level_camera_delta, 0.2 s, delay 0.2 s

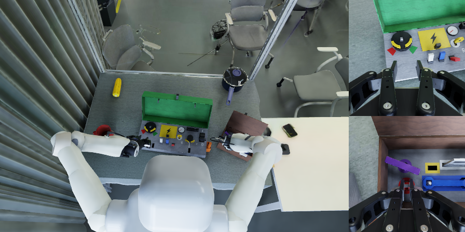R 337 1198 461, 20 89 42, 89 2 -46, 12. L -164 1087 437, 18 79 59, 95 0 -30, 38. Camera 1273, 1 88 47, 100 -1 0

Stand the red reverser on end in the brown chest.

R501500502500500500488 L500500500500500500501
